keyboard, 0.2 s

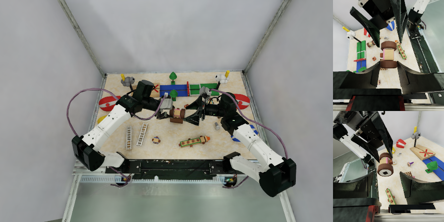R 77 683 372, -97 9 21, 23 32 92, 82. L 3 688 380, 91 42 -7, -17 21 -96, 51. Camera 972, -3 87 49, 100 4 0

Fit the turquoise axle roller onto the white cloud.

R> d29 s2 e2 l1 L> a19 f5 w21 k3 q6 l2 x41
